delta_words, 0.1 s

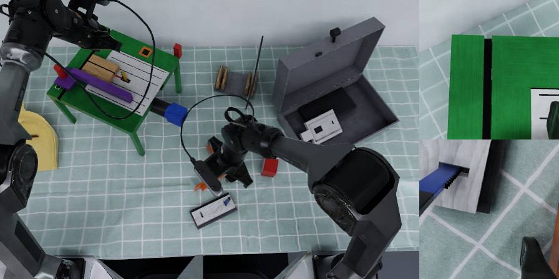R 65 827 241, -7 100 -7, -63 1 78, 34. L -217 631 491, 21 87 44, 91 -1 -42, 0. Camera 847, 3 93 37, 100 -3 0

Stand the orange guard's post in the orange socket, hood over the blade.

R left 4 down 1 away 1 tipleft 1 close 4 L right 0 tipaway 0
